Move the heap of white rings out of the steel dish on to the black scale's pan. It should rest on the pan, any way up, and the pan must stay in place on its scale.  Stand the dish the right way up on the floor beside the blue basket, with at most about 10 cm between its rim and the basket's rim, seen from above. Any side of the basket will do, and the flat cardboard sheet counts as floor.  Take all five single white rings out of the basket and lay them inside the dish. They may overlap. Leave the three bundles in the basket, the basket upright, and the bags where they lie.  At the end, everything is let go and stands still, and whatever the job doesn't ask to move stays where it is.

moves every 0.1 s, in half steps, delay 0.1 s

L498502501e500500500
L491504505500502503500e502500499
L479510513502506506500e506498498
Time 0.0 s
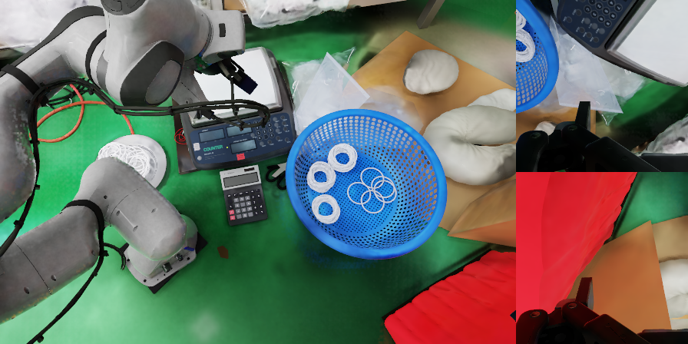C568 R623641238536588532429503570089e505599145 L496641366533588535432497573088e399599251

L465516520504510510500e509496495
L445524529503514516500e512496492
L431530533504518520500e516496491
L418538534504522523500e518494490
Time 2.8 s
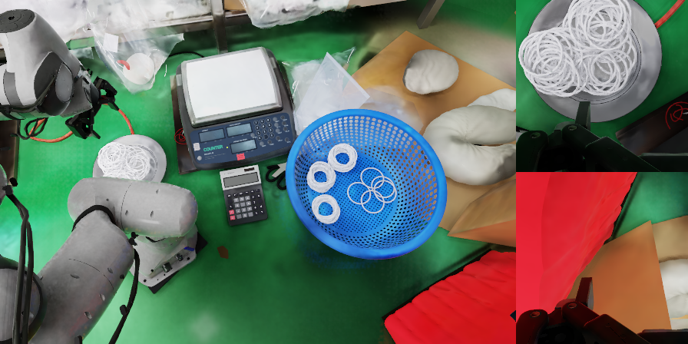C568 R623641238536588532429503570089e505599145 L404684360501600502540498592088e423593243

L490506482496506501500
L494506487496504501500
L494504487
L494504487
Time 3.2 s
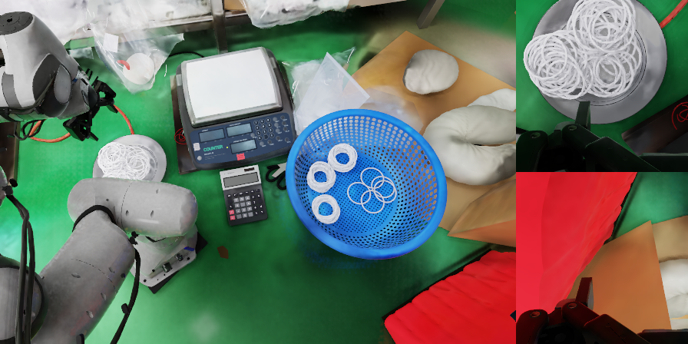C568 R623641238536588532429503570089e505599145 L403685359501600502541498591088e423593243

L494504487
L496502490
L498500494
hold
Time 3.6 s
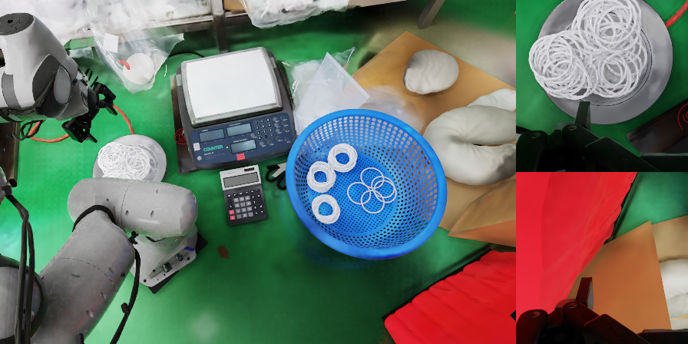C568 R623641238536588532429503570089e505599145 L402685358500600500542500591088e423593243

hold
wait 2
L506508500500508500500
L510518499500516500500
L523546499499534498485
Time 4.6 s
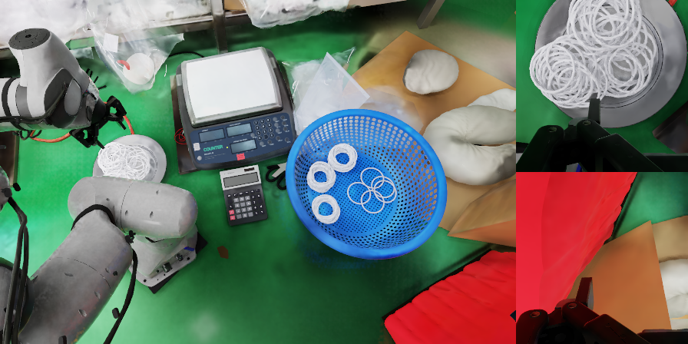C568 R623641238536588532429503570089e505599145 L406695356501600497566502575069e419594244

L545612509498572494483e443466581
L531606508497548497492e456454596
L521600509499526498500
L511580506498512501500
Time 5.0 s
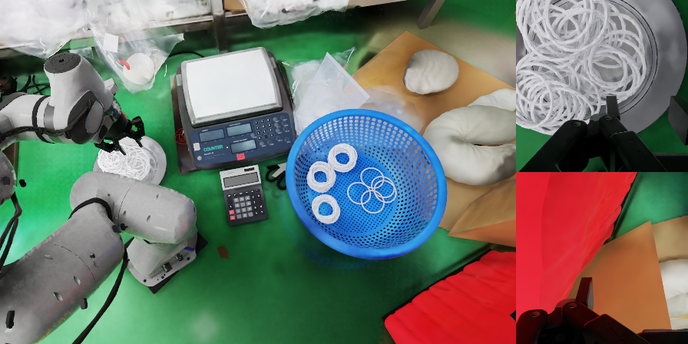C568 R623641238536588532429503570089e505599145 L413711356504600496587499550048e411591252

L501564504
L494540505
L492524507e502476546
L494512508
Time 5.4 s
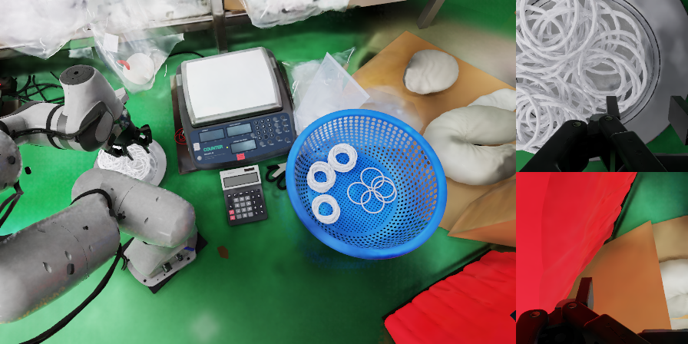C568 R623641238536588532429503570089e505599145 L414719355503600495589499545048e410586261

L494506511
L495502512
L495502512
L495502512
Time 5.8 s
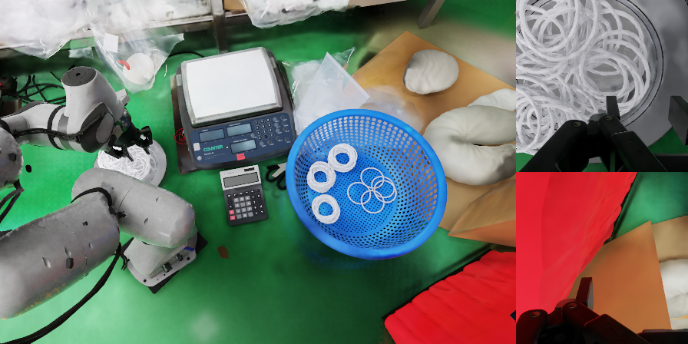C568 R623641238536588532429503570089e505599145 L414720355503600494589500545048e409586262

L494502508
L495502504
L497502503
hold
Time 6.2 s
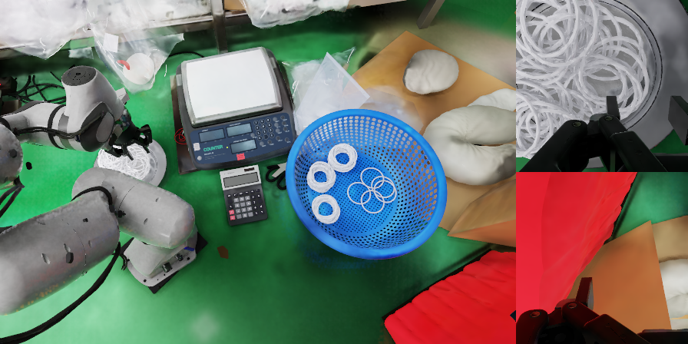C568 R623641238536588532429503570089e505599145 L414721356503600495589500546048e410585264

hold
hold
hold
hold
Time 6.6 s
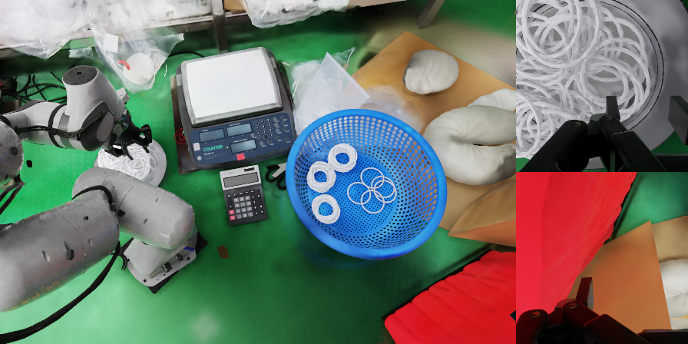C568 R623641238536588532429503570089e505599145 L413721356502600495589501546048e410584266

L502518499
L502536499
L505550496
L503558492
L502556490
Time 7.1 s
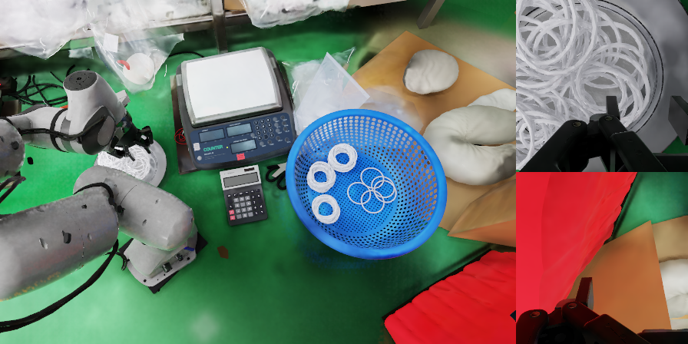C568 R623641238536588532429503570089e505599145 L414725357504600497588498547048e409583271

L499550490e510474597
L495544491e509480587
L495536494
L492524497
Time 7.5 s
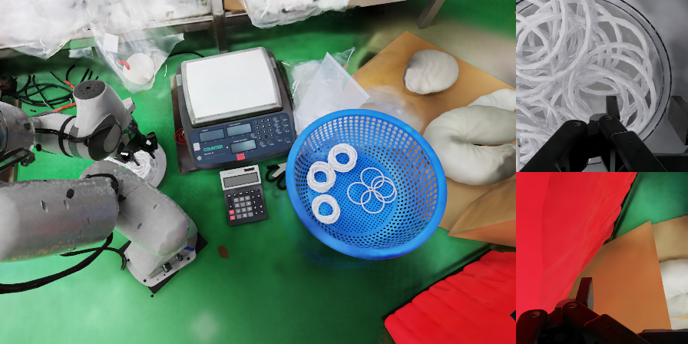C568 R623641238536588532429503570089e505599145 L415732356504600496589498546048e409579283

L492512499
L492504499500500503483
L494500500500498503483
L497498500500498500469
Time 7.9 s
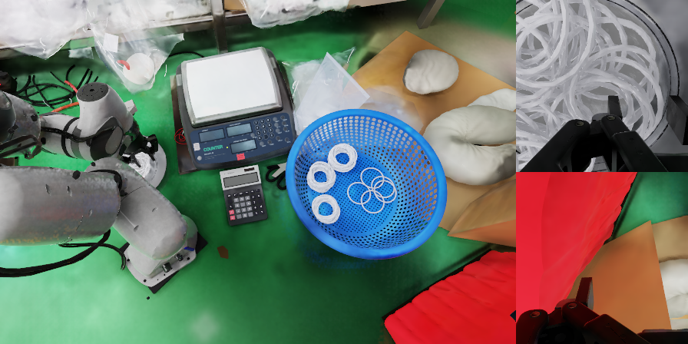C568 R623641238536588532429503570089e505599145 L414734356503600495589500546040e410578289

L498498501500500500478e490506485
L498496501500500500467
L498496501500500500468
L500478500502500499468
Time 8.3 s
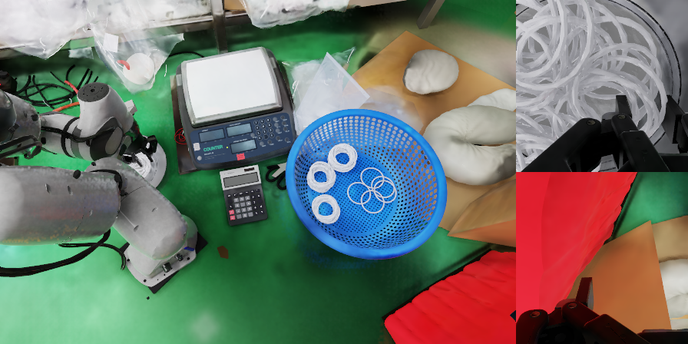C568 R623641238536588532429503570089e505599145 L414734356502600495588501547032e410578288

L500462500
L498436501
L501416502e471562326
L505396503e477578308
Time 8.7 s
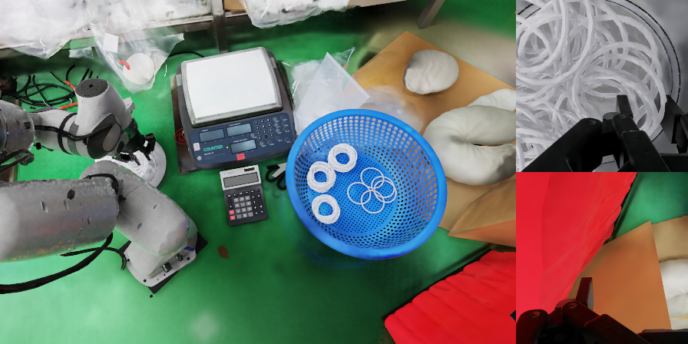C568 R623641238536588532429503570089e505599145 L413730356500600494589503546031e409581280

L511380504503500492490
L514388504503500492490
L514402501503502492490
L515436495503504495490
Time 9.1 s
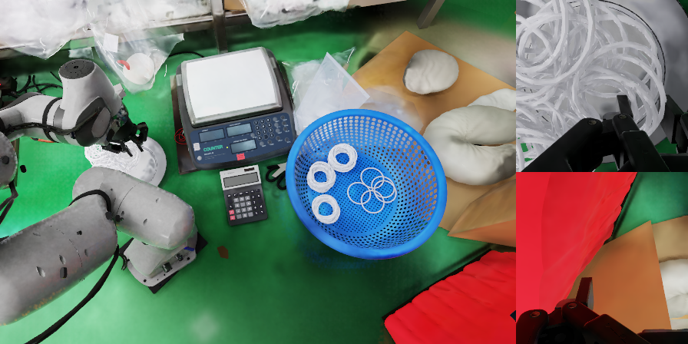C568 R623641238536588532429503570089e505599145 L412717357500600495588503548031e407588260

L515464493500504494490
L515482490497506497490
L514492488497506497490
L512494487496506498490e502506490
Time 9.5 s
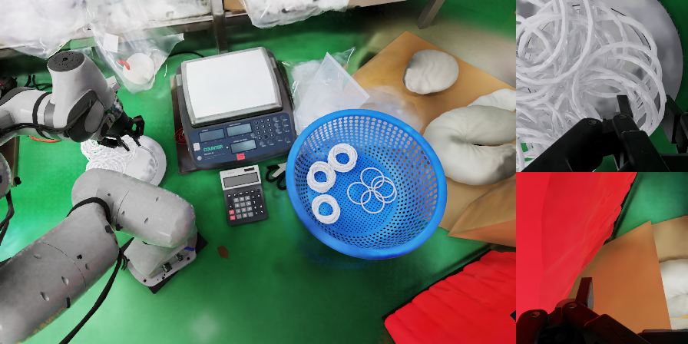C568 R623641238536588532429503570089e505599145 L412710358502600497587500549031e406594251

L512494487496506498490
L512496490
L508498493
L506500495
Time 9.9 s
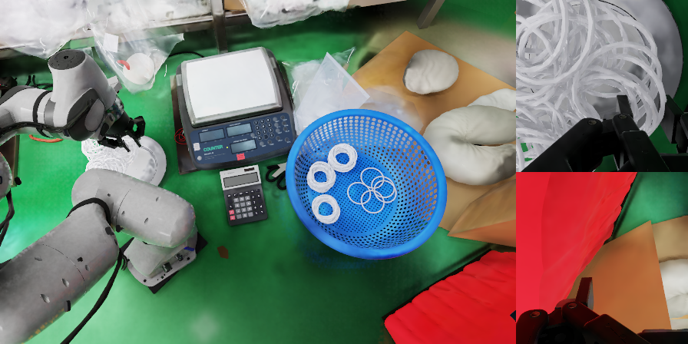C568 R623641238536588532429503570089e505599145 L413709357502600496588500547031e406595251

L503502495
L502502496
L500500500
L500500500
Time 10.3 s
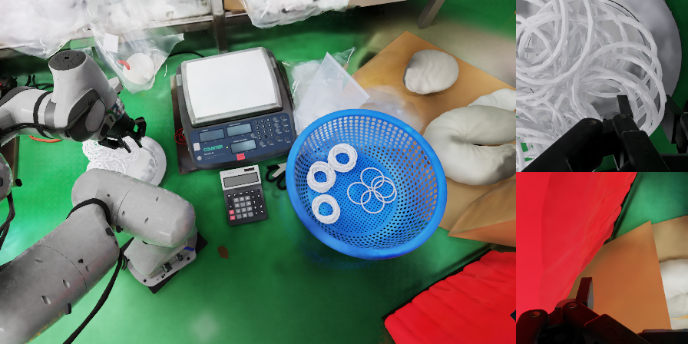C568 R623641238536588532429503570089e505599145 L414709356502600495589500546031e406595250

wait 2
L504480507
L509460513
L521420530
L528386545
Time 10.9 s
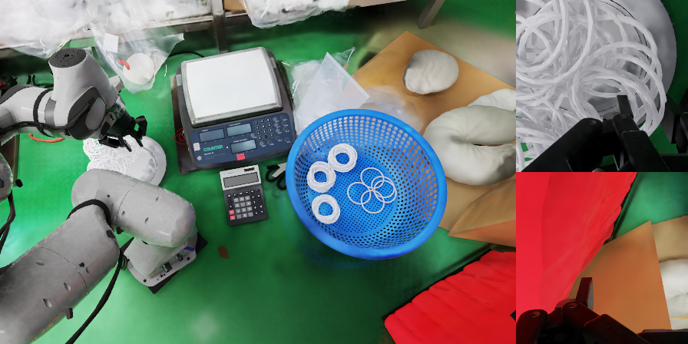C568 R623641238536588532429503570089e505599145 L415706357503600495589500546031e406596249

L546374568501490502490
L563374585501480502490
L574404595498456501490e473452595
L577432598496436501490e493432614
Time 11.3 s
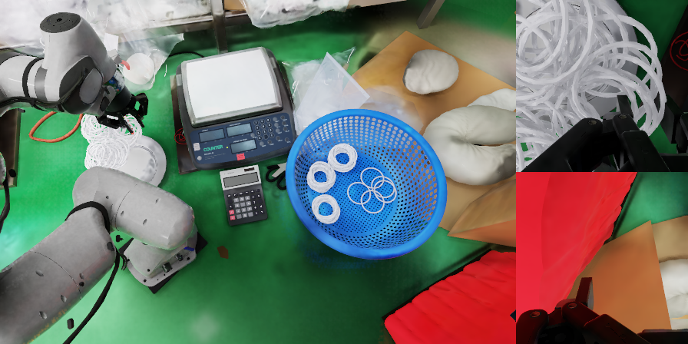C568 R623641238536588532429503570089e505599145 L422689365504600498586498551031e405596250

L576464603493422504490
L577482610491416505490
L581496623494412508490
L581502631494410508490
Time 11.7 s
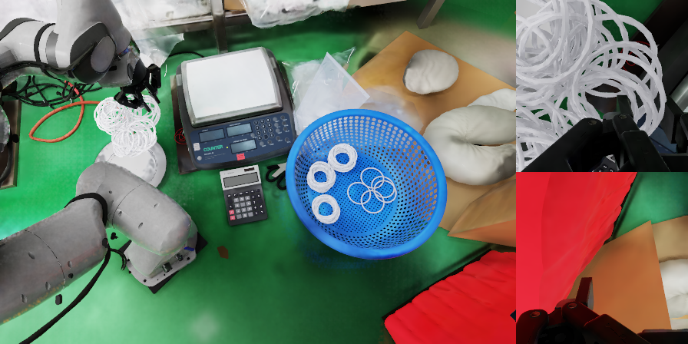C568 R623641238536588532429503570089e505599145 L435681376508600498562496579030e405588263

L584506634495410510490
L583506635495410510490
L584506636497410508490
L584506636497408508490
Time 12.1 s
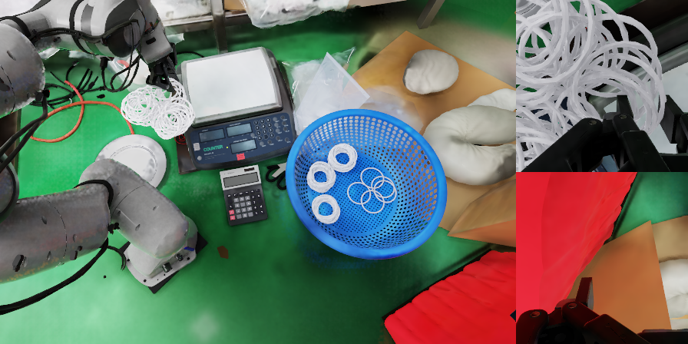C568 R623641238536588532429503570089e505599145 L448679391509600499522499598030e415578280

L585508638498408507490
L585508638498408507490
L584512634499410508490
L580516629499412508490
